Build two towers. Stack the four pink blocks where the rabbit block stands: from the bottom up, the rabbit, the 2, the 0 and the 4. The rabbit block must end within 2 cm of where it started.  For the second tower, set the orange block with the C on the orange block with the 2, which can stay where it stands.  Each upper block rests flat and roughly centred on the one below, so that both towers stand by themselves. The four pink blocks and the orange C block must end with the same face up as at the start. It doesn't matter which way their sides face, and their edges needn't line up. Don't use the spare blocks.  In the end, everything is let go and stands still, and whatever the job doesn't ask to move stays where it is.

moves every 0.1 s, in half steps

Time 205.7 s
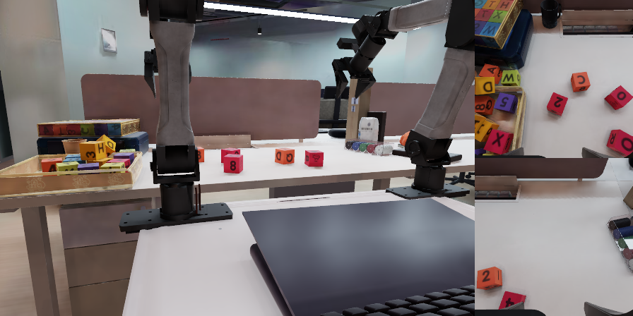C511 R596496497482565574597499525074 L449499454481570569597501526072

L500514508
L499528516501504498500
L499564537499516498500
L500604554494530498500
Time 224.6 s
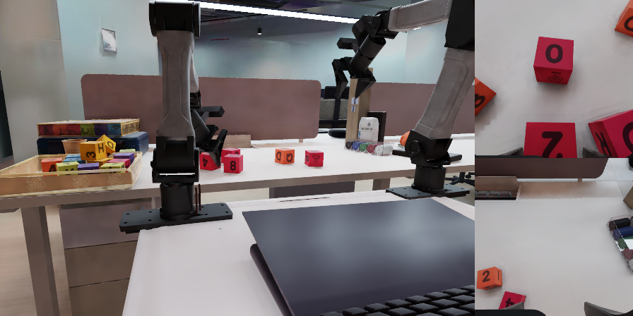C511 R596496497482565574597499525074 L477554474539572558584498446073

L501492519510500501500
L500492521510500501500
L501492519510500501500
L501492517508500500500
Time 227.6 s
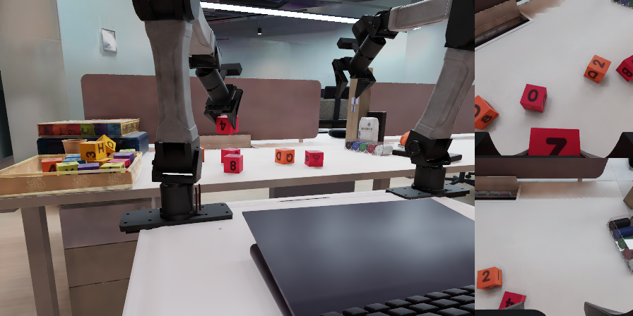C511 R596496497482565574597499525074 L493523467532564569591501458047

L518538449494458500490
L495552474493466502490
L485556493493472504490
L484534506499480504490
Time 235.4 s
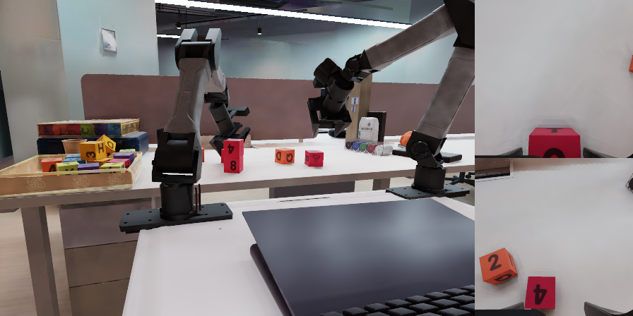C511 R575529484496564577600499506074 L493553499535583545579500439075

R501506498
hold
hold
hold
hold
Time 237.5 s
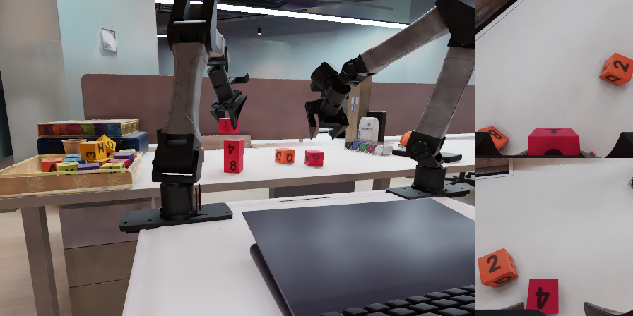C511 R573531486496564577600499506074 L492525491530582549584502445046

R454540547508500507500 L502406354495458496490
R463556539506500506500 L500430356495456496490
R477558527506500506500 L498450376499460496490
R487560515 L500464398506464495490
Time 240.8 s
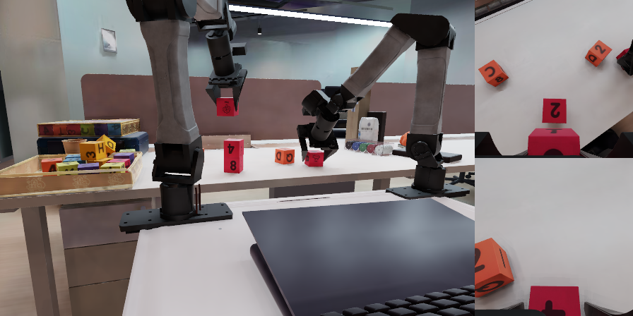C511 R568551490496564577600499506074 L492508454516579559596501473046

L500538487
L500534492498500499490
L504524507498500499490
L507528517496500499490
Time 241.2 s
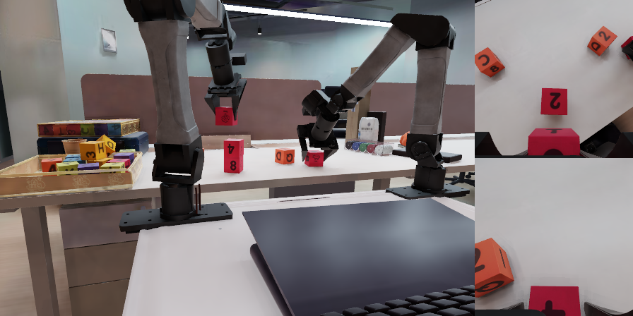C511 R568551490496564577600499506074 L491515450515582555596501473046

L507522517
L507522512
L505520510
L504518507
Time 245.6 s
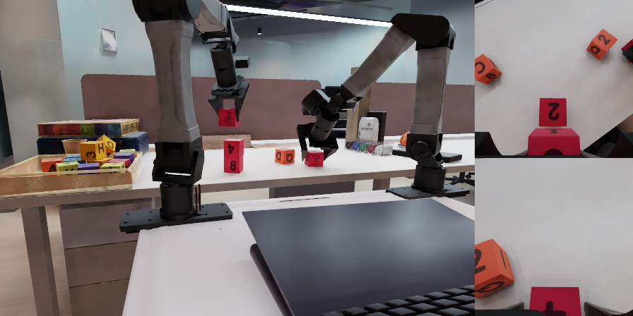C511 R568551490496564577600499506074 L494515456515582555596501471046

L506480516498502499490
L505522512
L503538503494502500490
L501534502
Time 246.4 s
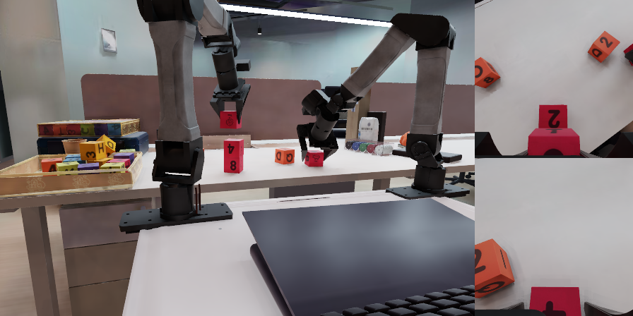C511 R568551490496564577600499506074 L494518458515583554596501471046

hold
hold
hold
hold
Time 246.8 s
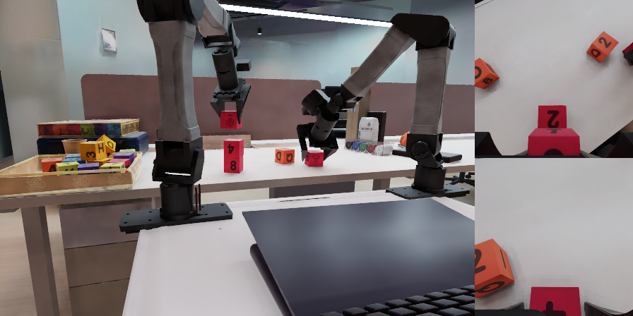C511 R568551490496564577600499506074 L494518458516583554596501471046

hold
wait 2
L496468486504500499490
L492436472509500498490
L488430463509500498490
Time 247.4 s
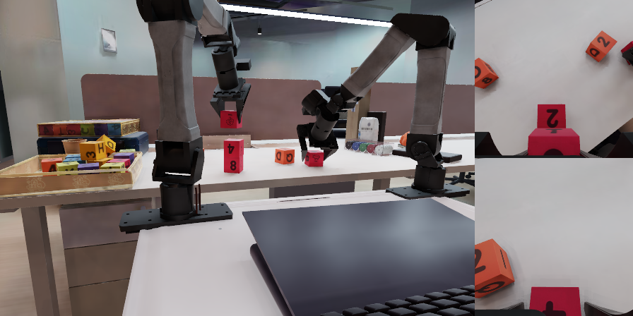C511 R568551490496564577600499506074 L494517457516583554595501470046

L486428458507500498490
L489464467507498498490
L492504479
L493518481
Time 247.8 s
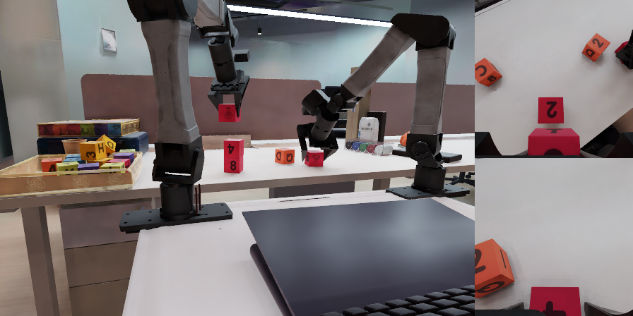C511 R568551490496564577600499506074 L493514453517581556595501470046

L493518488502496499490
L498510501502496501490
L498512512500496500490
L498506512
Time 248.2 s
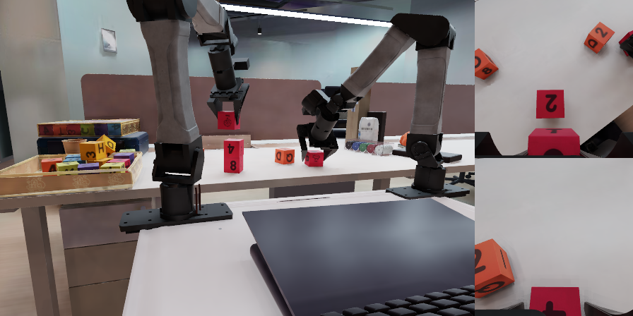C511 R568551490496564577600499506074 L493518452517583554595501470046

L500506508
L498504506
L497502503
L497502503
L497502503
L497502503
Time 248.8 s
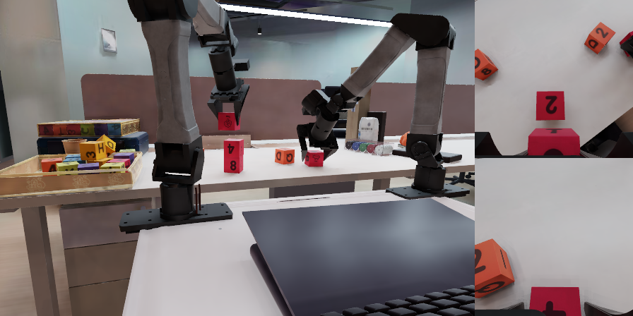C511 R568551490496564577600499506074 L493519452517583554595501470046

hold
hold
hold
hold
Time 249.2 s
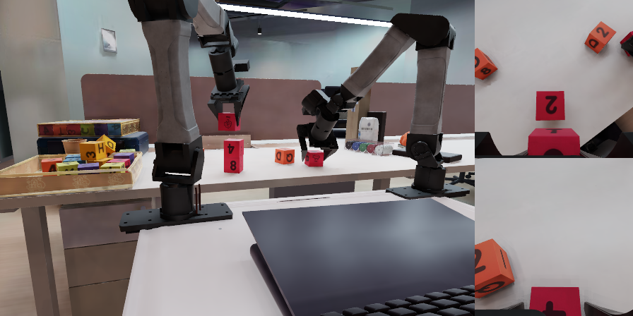C511 R568551490496564577600499506074 L493519452516583553595500470046

hold
L500476508
L500456515
L501444523
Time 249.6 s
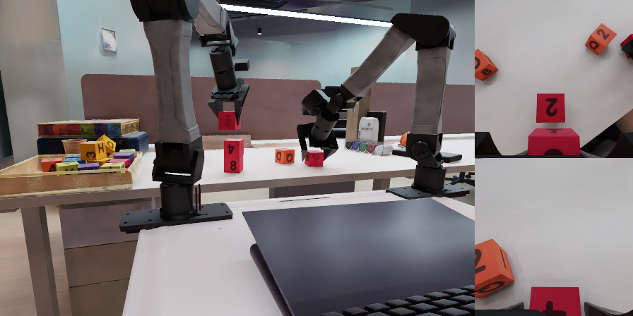C511 R568551490496564577600499506074 L494517454516583553596500471046

L501438523
L502480515
L502522509
L500540500493502502490
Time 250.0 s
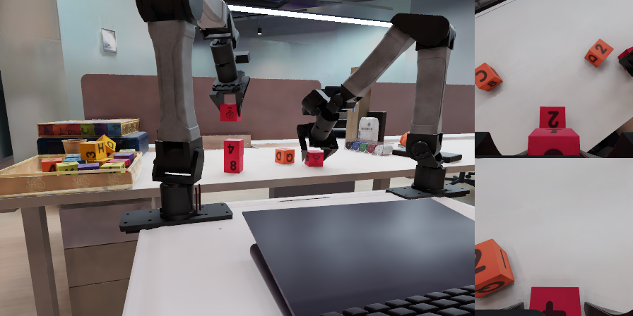C511 R568551490496564577600499506074 L494514458517582555596500471046

L498540499
L498522499
L499508504
L501500504
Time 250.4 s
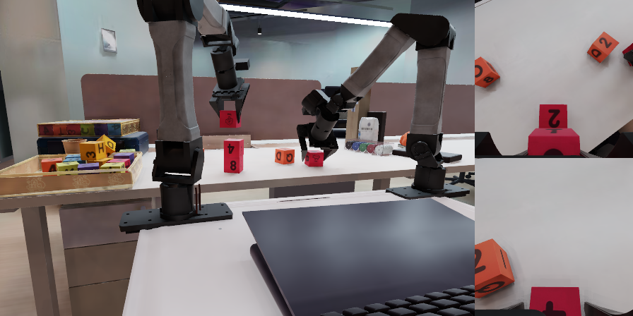C511 R568551490496564577600499506074 L494517458516583554596500471046

hold
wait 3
L494486477
L488468457
L487462448
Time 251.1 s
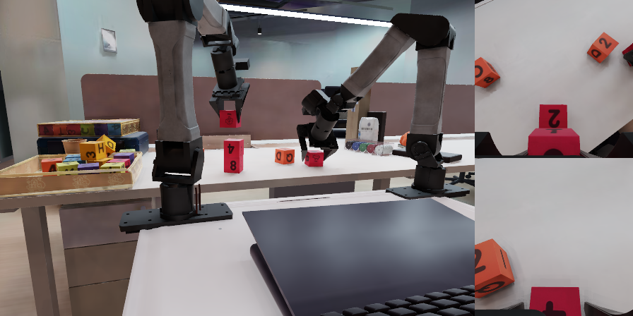C511 R568551490496564577600499506074 L494516457516583554596500471046

L486458443
L489478459504500501490
L493504475506500500490
L496514480
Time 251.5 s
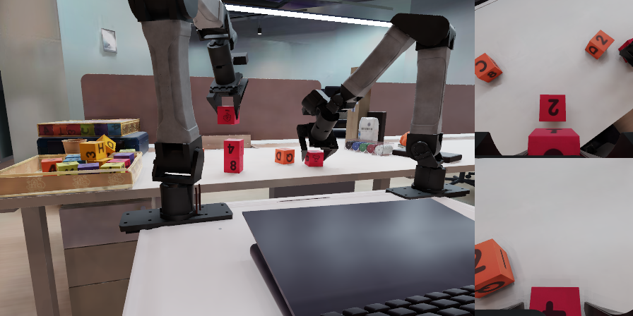C511 R568551490496564577600499506074 L492516452516582554596500471046

L498506491507502498490
L501500502506502500490
L503506509502502501490
L502504507
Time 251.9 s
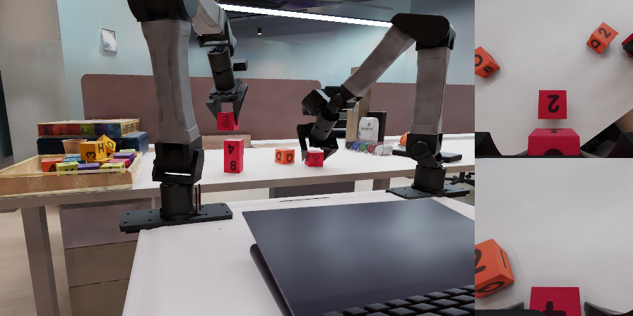C511 R568551490496564577600499506074 L492519452516583554596500471046

L501502504
hold
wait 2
L504476507
L504456514
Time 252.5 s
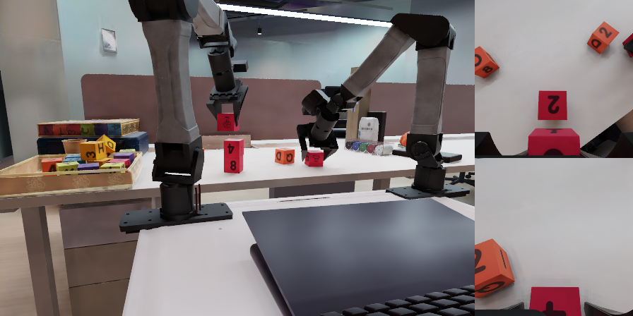C511 R568551490496564577600499506074 L492519452516583553596500471046

L508444523
L510436524
L507476517
L505520510
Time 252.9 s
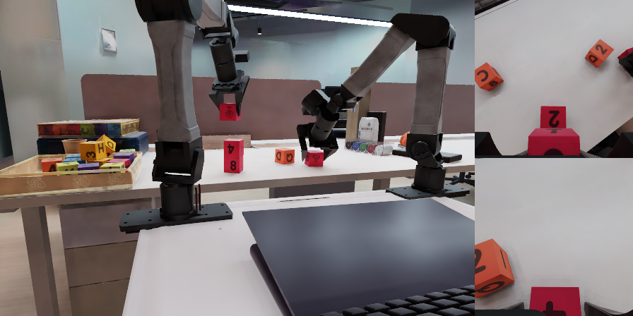C511 R568551490496564577600499506074 L494512458516581556596500471046

L504536501493502502490
L504536501
L504520501
L505506504
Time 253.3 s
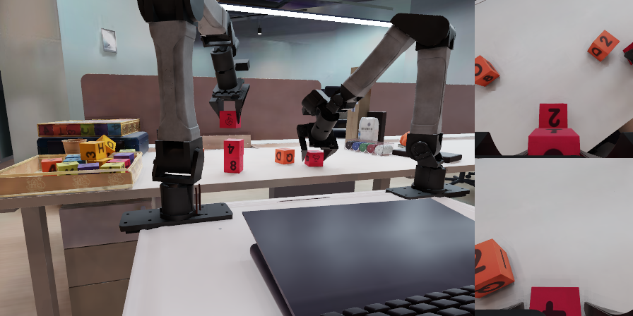C511 R568551490496564577600499506074 L494518458516583553596500471046

L505500504
L504500501
hold
hold
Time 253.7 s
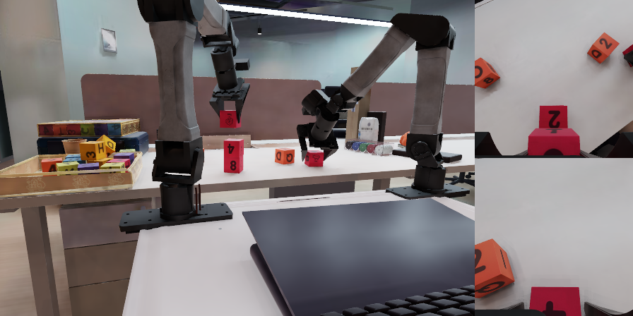C511 R568551490496564577600499506074 L494517459516583554596500471046

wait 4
L496468486504500499490
L494436471509500498490
L491430462509500498490
L491428455509500498490
L491464466509500498490
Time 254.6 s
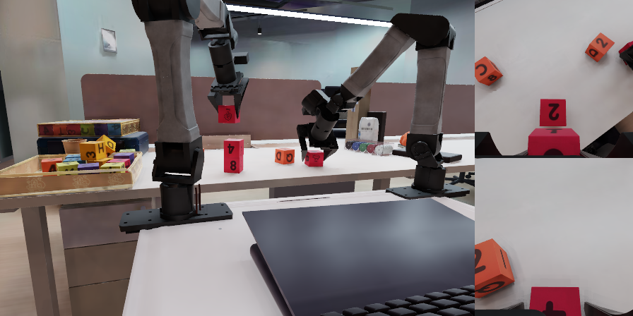C511 R568551490496564577600499506074 L493513455516582555596500471046

L495502475507500498490
L495518482
L498516487
L501506502502500499490
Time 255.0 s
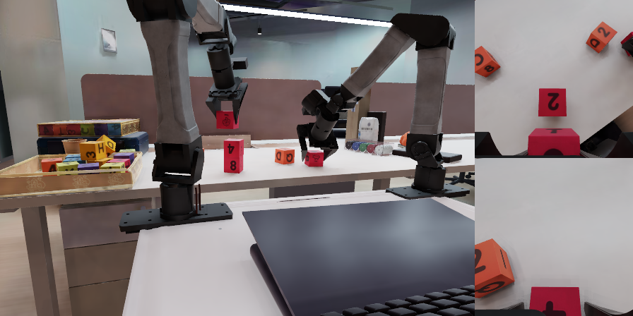C511 R568551490496564577600499506074 L492518451516583553596500471046

L503510511502500501490
L503508511
L502508507
L501504502
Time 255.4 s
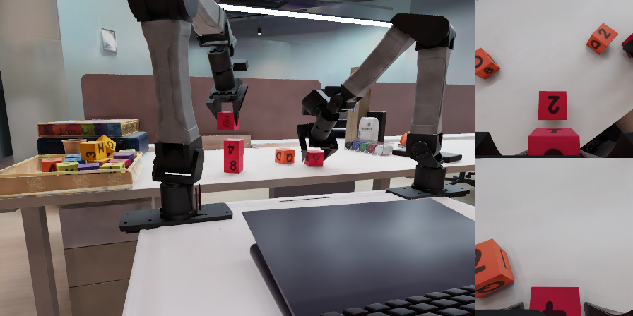C511 R568551490496564577600499506074 L492518452516583554596500471046

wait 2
L502480507
L504460514
L508448523
L509440526
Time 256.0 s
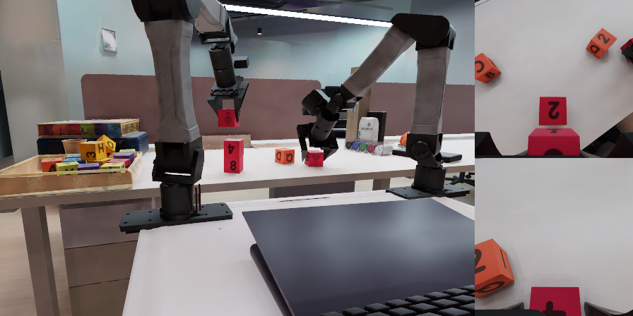C511 R568551490496564577600499506074 L493515456516582555596500471046

L506476521
L504518514
L503534505493500502490
L503534505
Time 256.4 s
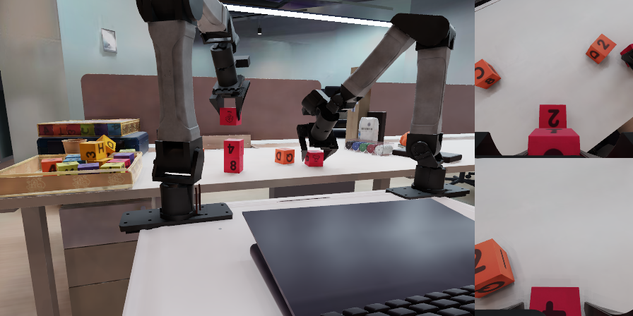C511 R568551490496564577600499506074 L494516458516583554596500471046

L501518502
L503504505
L503498505
L501498504
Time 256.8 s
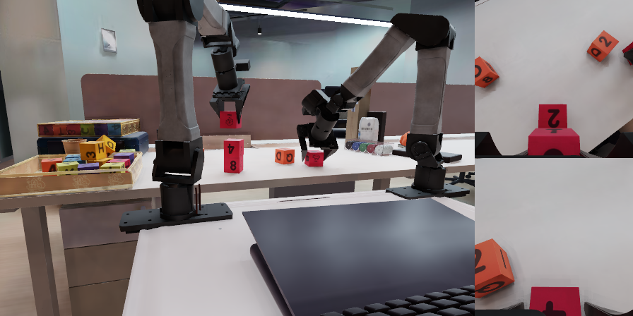C511 R568551490496564577600499506074 L494518458516583553596500471046

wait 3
L498468487504500499490
L494436473509500498490
L490432465509500498490
L489426459509500498490
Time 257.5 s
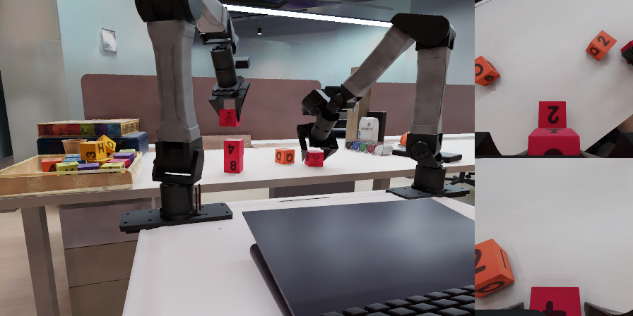C511 R568551490496564577600499506074 L494515456516583554596500471046

L491460468509500498490
L492498477507498498490
L494514479
L494516484504498499490
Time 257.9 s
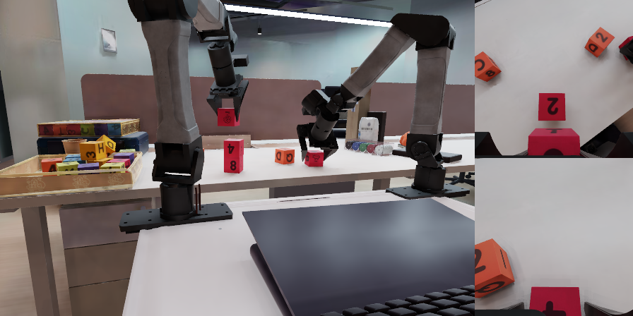C511 R568551490496564577600499506074 L493516453516582555596500471046

L498510499502498499490
L500510508500498500490
L502502509
L500504506
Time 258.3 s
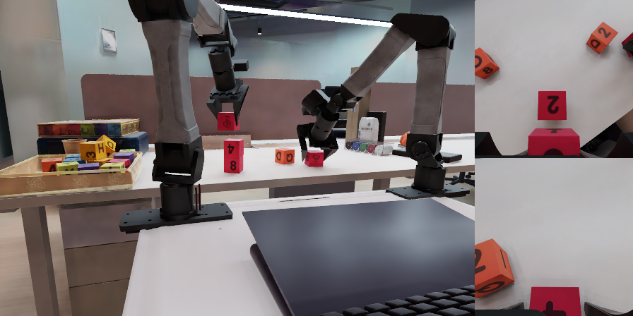C511 R568551490496564577600499506074 L493519452516583553596501471046

hold
L499496502
L499496502
L499496502
L499496502
L499496502
L499496502
L499496502
L499496502
L499496502
L499496502
L502474507
L504454514
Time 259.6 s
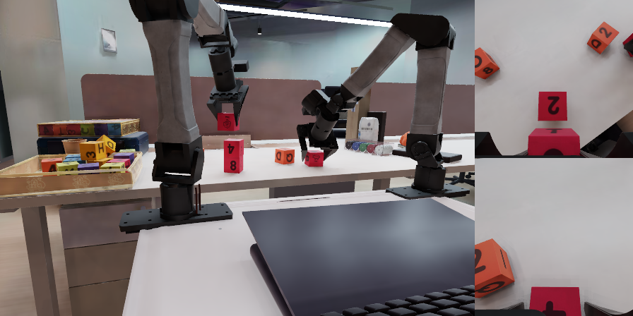C511 R568551490496564577600499506074 L493519453515583553596501471046

L506442521
L505448518
L504496507494500500490
L501540502489500501490
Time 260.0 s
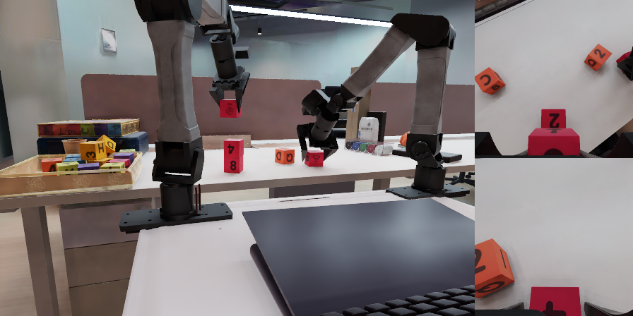C511 R568551490496564577600499506074 L494510459517580558596501471046

L499554496489500503490
L502552494489500501490
L501536496494500500490
L501520498
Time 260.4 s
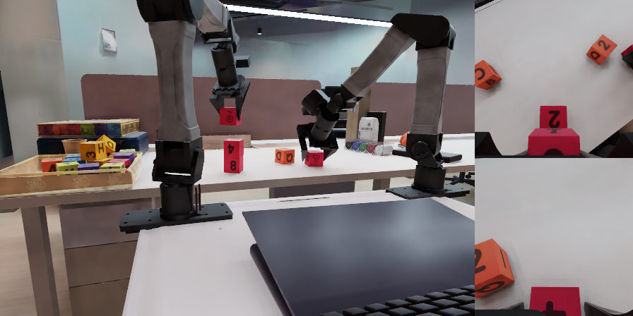C511 R568551490496564577600499506074 L494515459516582555596501471046

L501514498
L501514496
L502514494
L500514494
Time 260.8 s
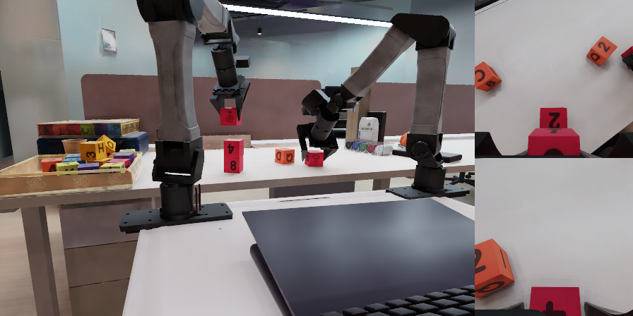C511 R568551490496564577600499506074 L494516459516582555596501471046

L500512494
L499508496
L501506496
L501504498
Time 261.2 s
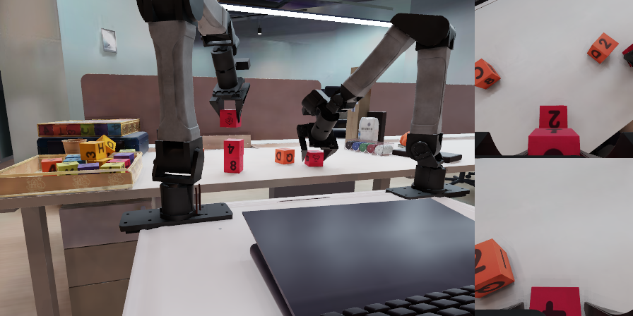C511 R568551490496564577600499506074 L494517458516583554596501471046

hold
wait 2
L496482480
L491464460
L488458450
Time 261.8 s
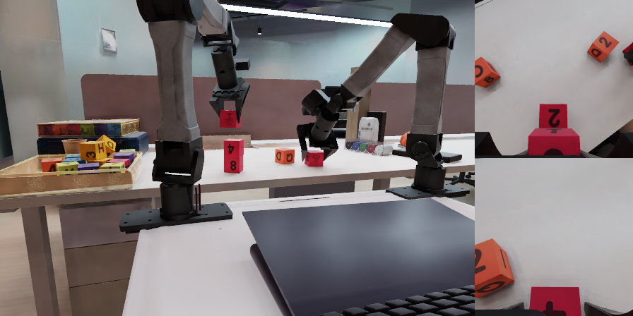C511 R568551490496564577600499506074 L494517458516583554596501471046

L485454445
L489472461504500499490
L494496477509500498490
L494510484506500500490
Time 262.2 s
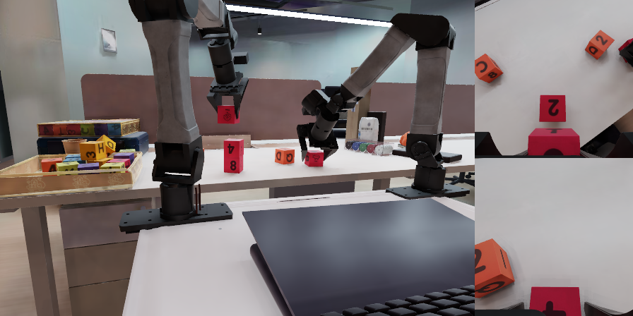C511 R568551490496564577600499506074 L493514453516582555596501471046

L497506491507500498490
L499502504504500499490
L503508509502502499490
L502504507
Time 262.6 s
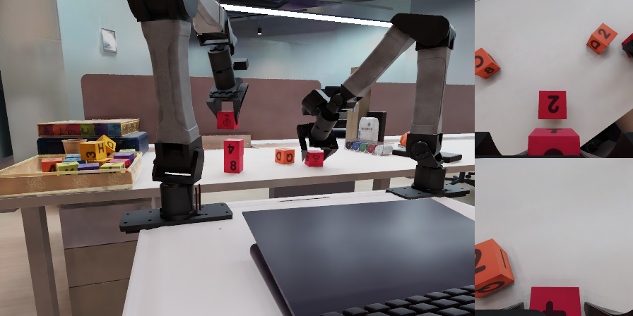C511 R568551490496564577600499506074 L492518452516583554596501471046

L501506504
L501504502
hold
hold
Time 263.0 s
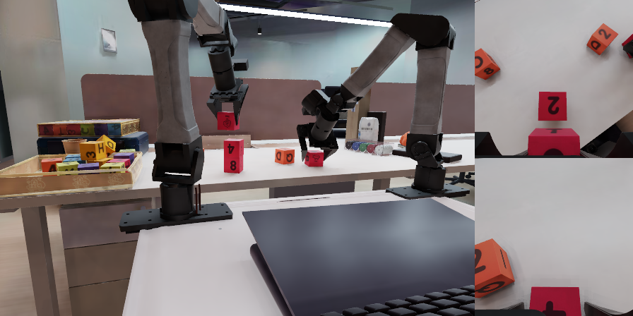C511 R568551490496564577600499506074 L493518453516583554596501471046

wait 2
L503480505
L505460512
L507448519
L508438521
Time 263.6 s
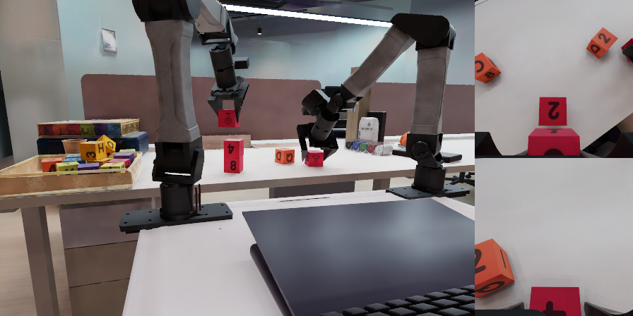C511 R568551490496564577600499506074 L493517455516583554596501471046

L507474517
L507516512
L505532504
L503532503
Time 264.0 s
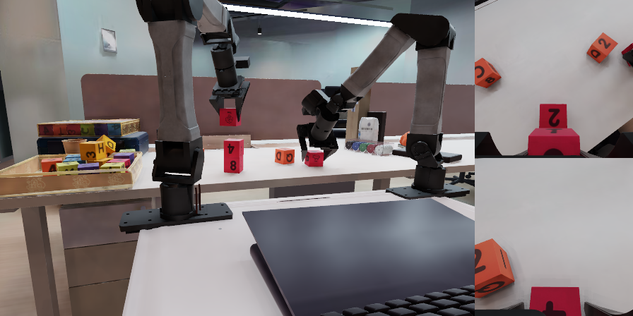C511 R568551490496564577600499506074 L494517458516583553596501471046

L503514503
L505500506
L505494506
L505496504
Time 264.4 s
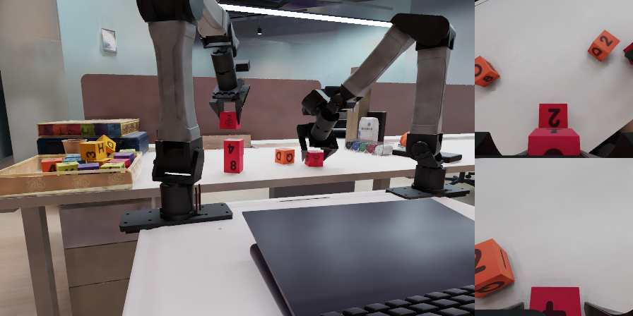C511 R568551490496564577600499506074 L494518458516583553596501471046

L504496501
L504496501
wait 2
L498466487504500499490
L494434473509500498490
L490426464509500498490
